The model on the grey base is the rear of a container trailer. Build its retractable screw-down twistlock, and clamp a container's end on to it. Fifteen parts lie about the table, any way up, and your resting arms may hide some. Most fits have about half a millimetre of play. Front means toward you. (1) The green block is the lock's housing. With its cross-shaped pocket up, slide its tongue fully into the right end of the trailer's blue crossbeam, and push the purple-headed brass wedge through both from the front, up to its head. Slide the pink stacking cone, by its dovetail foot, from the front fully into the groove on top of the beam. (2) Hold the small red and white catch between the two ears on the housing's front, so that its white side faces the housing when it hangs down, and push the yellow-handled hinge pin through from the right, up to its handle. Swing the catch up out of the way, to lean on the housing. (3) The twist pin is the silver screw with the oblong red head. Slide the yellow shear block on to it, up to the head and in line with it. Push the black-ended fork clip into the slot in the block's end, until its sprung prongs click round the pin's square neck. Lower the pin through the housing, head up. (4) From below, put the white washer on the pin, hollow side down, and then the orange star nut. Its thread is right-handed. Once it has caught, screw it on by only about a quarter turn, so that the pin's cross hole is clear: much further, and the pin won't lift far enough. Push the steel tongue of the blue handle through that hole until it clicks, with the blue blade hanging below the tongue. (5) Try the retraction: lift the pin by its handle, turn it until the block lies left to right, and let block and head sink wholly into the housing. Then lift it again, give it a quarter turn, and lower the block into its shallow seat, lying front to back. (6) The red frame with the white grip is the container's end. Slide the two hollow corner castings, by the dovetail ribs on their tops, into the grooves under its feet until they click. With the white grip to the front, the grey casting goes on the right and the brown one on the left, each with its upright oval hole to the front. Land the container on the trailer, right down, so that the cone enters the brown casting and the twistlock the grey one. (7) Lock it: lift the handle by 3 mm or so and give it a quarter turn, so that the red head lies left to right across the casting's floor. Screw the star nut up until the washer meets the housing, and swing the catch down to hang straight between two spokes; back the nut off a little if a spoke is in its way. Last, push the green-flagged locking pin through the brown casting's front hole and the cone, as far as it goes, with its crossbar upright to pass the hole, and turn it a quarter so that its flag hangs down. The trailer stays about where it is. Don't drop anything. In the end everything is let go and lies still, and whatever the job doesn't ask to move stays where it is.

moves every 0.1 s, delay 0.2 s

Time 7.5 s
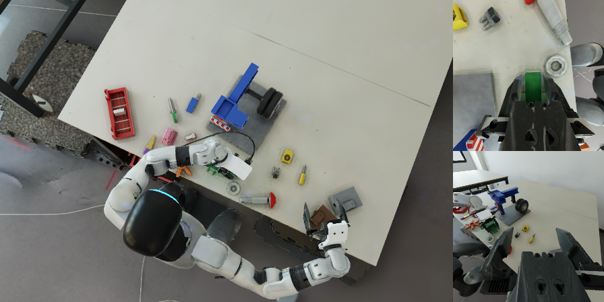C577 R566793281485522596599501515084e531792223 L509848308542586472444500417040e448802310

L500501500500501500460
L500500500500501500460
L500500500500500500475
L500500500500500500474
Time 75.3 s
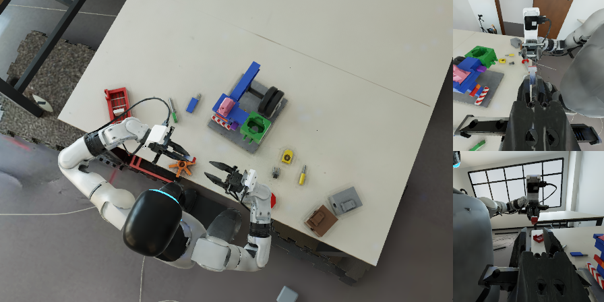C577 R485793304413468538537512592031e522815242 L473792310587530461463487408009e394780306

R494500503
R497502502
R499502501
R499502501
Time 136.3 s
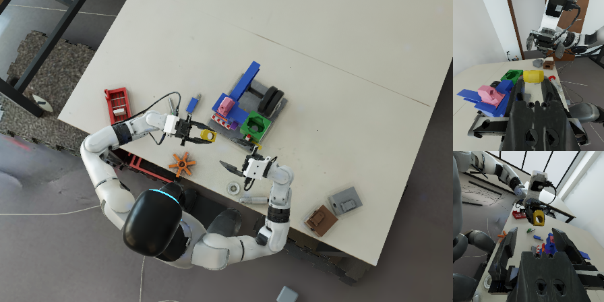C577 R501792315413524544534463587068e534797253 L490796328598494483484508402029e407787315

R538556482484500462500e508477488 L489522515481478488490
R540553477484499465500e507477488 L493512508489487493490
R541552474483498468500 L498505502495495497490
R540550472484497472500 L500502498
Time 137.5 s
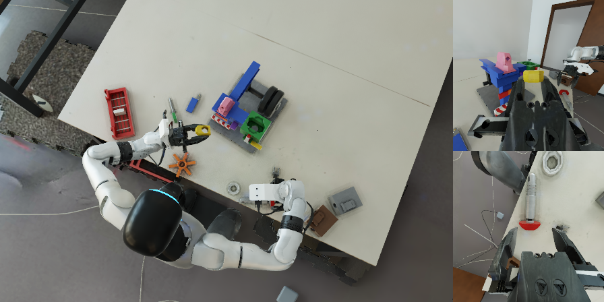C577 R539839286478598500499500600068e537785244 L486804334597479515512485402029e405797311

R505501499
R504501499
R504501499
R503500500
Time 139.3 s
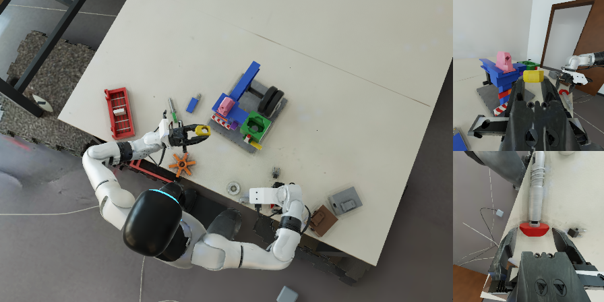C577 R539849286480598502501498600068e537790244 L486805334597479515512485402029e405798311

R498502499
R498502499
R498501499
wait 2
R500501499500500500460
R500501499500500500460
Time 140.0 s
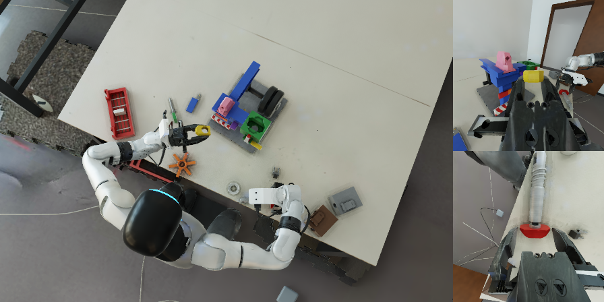C577 R539849286479598502500498600068e537790244 L486805334597479515512485402029e405798311

R500500500500500500460
R500500500500500500460
R500500500500500500460
hold
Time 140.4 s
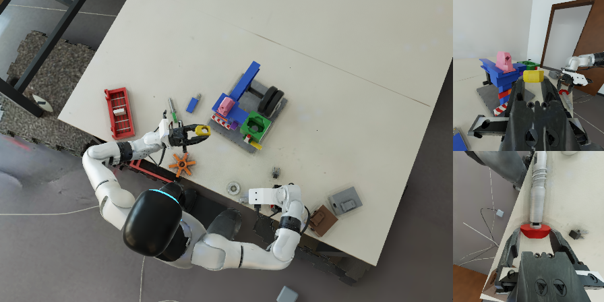C577 R539849286479598502501499600054e537790244 L486805334597479515512485402029e405797311

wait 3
R500490500 L506488500501500498490
R500479500 L512477499502500495490
R496463513506492498490 L519460497503500493490
R492451528513484497490 L523450496504499491490
R488447538518476494490 L522450494504499492490
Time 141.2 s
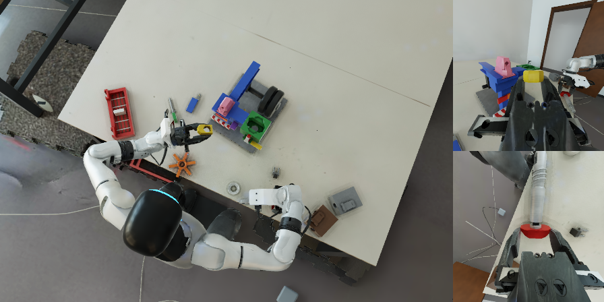C577 R539846285481598500499499600054e537788244 L488800334596476515512485402029e406797312

R487448540520473492490 L519456494503499493490
R487449541522472489490e501482513 L510472496503499496490
R488449541523472487490e500482514 L504486497502500498490
R486450538522474486490 L501494499
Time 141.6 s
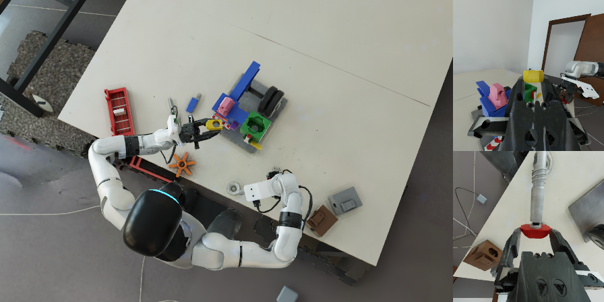C577 R535828298486598517471480594054e538782246 L496785333593467516512487402029e410794315

R485452536522475486490 L501494498
R484448536524476485490 L501495499
R484444535525477484490 L501495499
R484442533524479484490 L500496499
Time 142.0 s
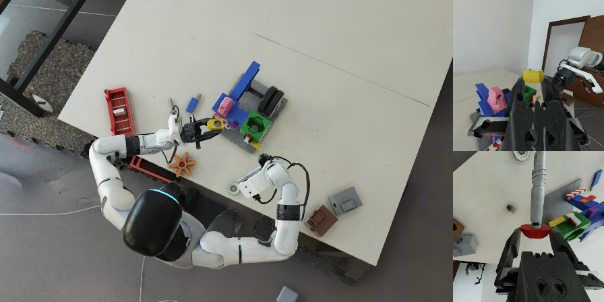C577 R531811312493592539439465571054e537777252 L496784333593467516512487402029e411793316

R483441531524480484490 L500497499
R483441527523483484490
R482440525523484484490
R481439522523485485490
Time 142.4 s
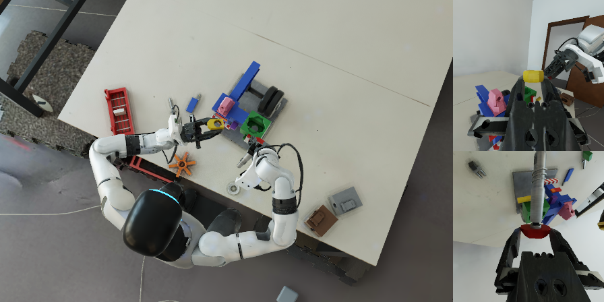C577 R523789325495576565414464536054e536772259 L496783332593466515512488401029e411793316

R481439520522487485490
R480439517521489486490
R478439516520490487490
R474442515519491493490
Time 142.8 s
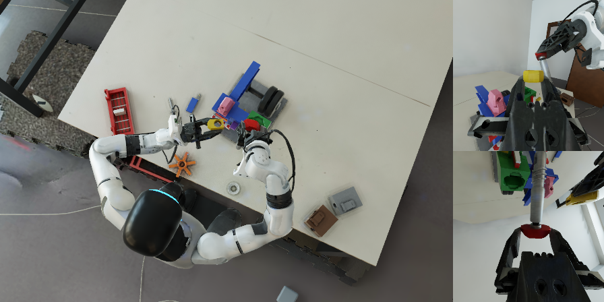C577 R516771332494560580405473513054e533767265 L496783332593466515512488401029e411793316

R470446514517492498490
R471467510513493503490
R474486507509494505490
R485495503506497504490
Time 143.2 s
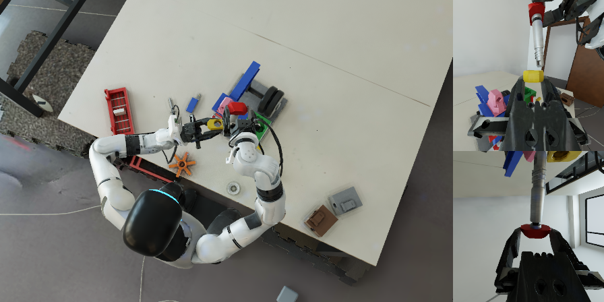C577 R505752337488542590402480496054e528761271 L496783332593466515512488401029e411793316

R490493501504498503490
R497493500503500502490
R498494500
R498495500
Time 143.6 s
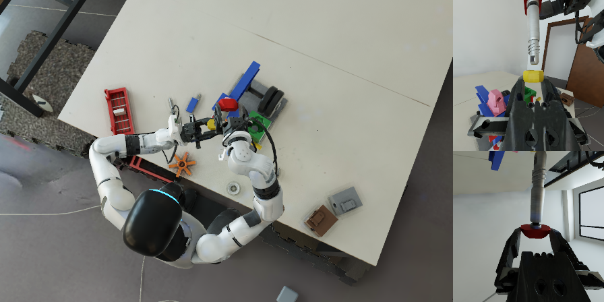C577 R501751338482537591403477491054e527762273 L496783332593466515512488401029e411793316

R499495500
R499496500
R499496500
R499497500
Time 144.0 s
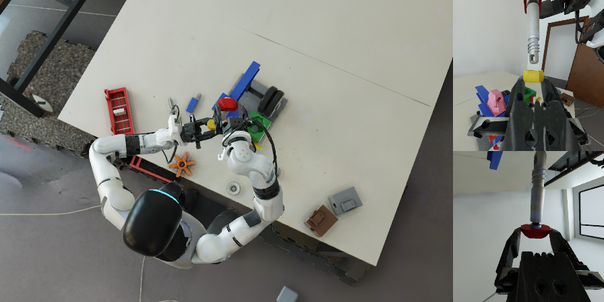C577 R500751338482536592403476491054e527762273 L496783332593466515512488401029e411793316

hold
hold
hold
R501501501499501499490
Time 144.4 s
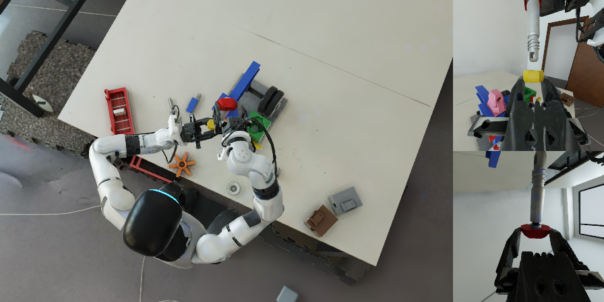C577 R500750338482535592403476490054e527762273 L496783332593466515512488401029e411793316

R501502501499503499490
R501503501
R499504500
R499506500
R499508500
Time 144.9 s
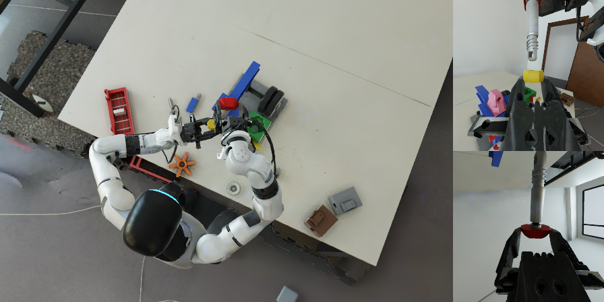C577 R501750339486535593403477494054e527762273 L496783332593466515512488401029e411793316

R499508500
R499507500
R499506499
R499506499
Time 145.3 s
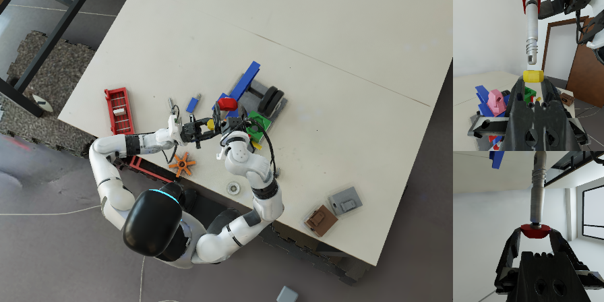C577 R500752339485536592403477493054e527763273 L496783332593466515512488401029e411793316

R499506499
R500506499
R500508499
R500509499
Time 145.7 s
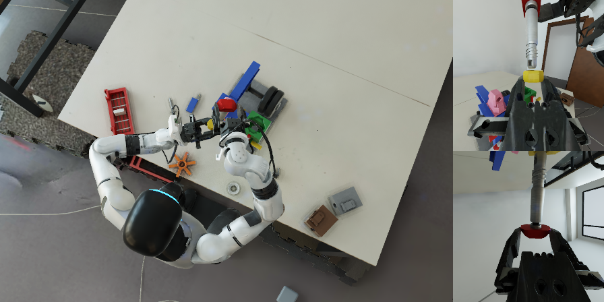C577 R500753339485536592403477493054e527764273 L496783332593466515512488401029e411793316

R499509499499499500490
R499505499
R499506499
R499508499
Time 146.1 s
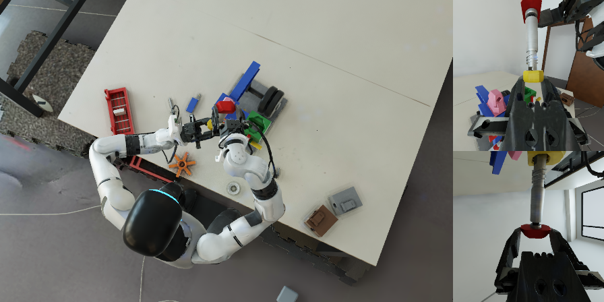C577 R499756338485536592403477493054e528766273 L496783332593466515512488401029e411793316

R499508499
R500507499
R500507499
R501507499
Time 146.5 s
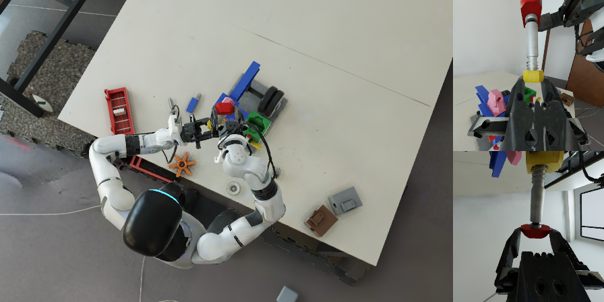C577 R498759338484537592403477492054e529768273 L496783332593466515512488401029e411793316

R500507499
R500508499
R500507499
R500507499
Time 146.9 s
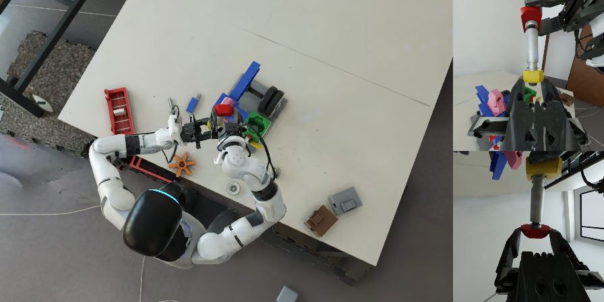C577 R498761338484537592403477492054e529770272 L496783332593466515512488401029e411793316

R500508499
R500507499
R500506499
R499507499
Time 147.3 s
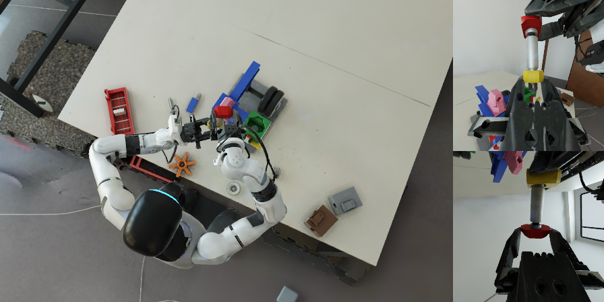C577 R498763338484537592403477492054e530772272 L496783332593466515512488401029e411793316

R500507499
R500507499
R499508499
R499508499
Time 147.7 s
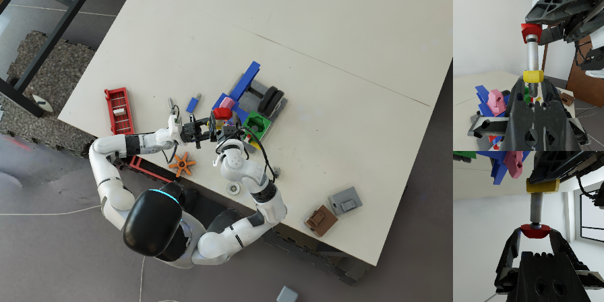C577 R497765337484537592403477492054e530773272 L496783332593466515512488401029e411793316

R499508499
R499508499
R499508499
R498510499
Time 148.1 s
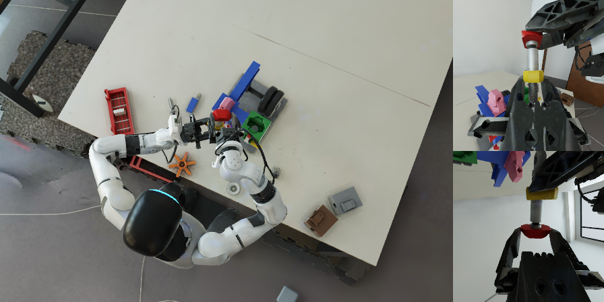C577 R497768337484536592403477493054e531775271 L496783332593466515512488401029e411793316

R498511499
R498512499
R497512499
R497513499
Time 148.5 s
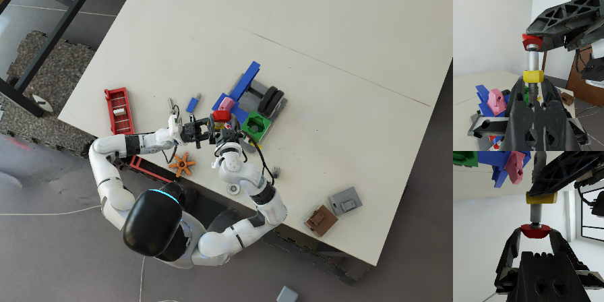C577 R496770336485535592403477493054e531777271 L496783332593466516512488401029e411793316

R497513499
R497513499
R497514499
R497514499
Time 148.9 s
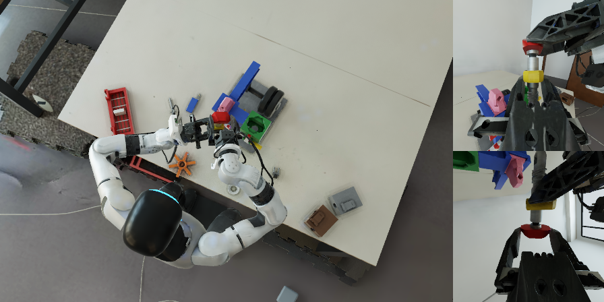C577 R496772336485535592403477493054e531779271 L496783333593467516512488401029e411793316

R497514499
R500500500500500500490 L500500500
R500500500
hold
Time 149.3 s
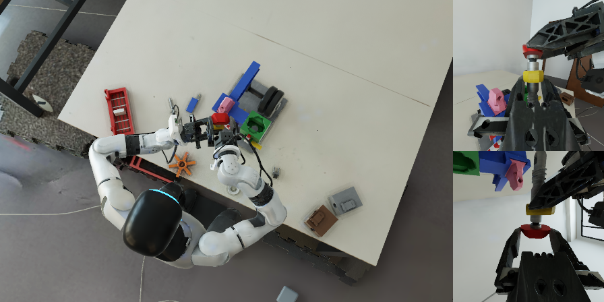C577 R495773336485534593403477493054e531780271 L496783333593467516513488401029e411793316

R501503500 L501503500
R501503500 L501503500
R500506500 L501501500
R500509500498500500490 L501498500
R498511499 L500495500501500499490
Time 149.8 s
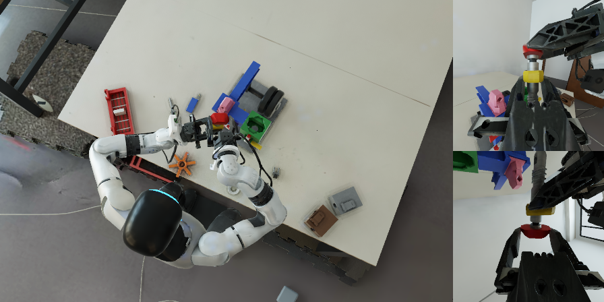C577 R495773336485534593403477493054e531780271 L496783333593465515512489401029e411793316

R497511498497499499490 L499492500
R497513498497498499490 L499489499502500497490
R496515498496498499490 L499488500502500496490
R496516498496498498490 L499486500502500495490
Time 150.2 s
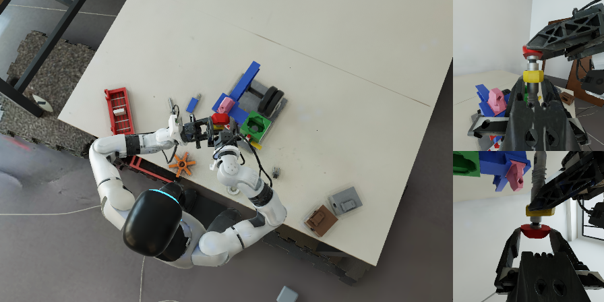C577 R495774336486534593403476494054e531781270 L496784333593467515512489401029e411793316

R496515498497498498490 L498484500502499495490
R496517498496498498490 L498485500502499495490
R495517498496498498490 L498484500502500495490
R496516498496498498490 L498484500503500495490
